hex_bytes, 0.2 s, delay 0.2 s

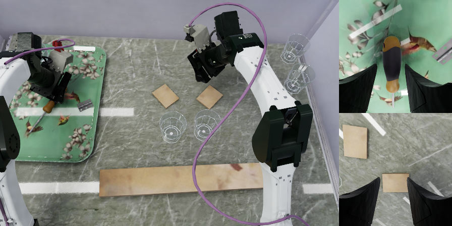R 150 752 528, -41 83 36, 67 1 75, 49. L -339 832 470, 15 94 30, 90 0 -43, 50. Camera 856, 5 89 45, 100 -6 0

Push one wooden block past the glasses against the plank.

74F80D8FA7F980B7FC6F587A8506A980180F8016AB
